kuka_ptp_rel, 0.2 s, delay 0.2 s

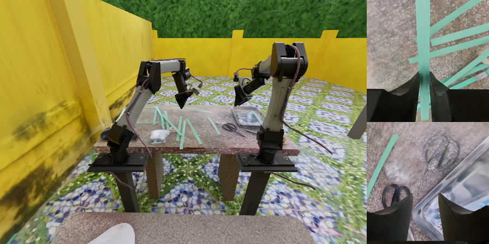R joints -10 97 71 -38 -35 -37, 383 -292 119, 46 50 -73, 63 -77 -13, 40. L joints -30 139 137 -84 19 79, 396 46 95, -13 -32 -94, -94 34 1, 14. Camera -501 42 469, 88 0 -48, 0 -100 0

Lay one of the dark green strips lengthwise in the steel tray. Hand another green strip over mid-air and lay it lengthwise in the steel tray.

R: PTP_REL {A1 5.43, A2 -0.80, A3 -3.48, A4 5.38, A5 -3.78, A6 -1.54}
L: GRIP(0.0)
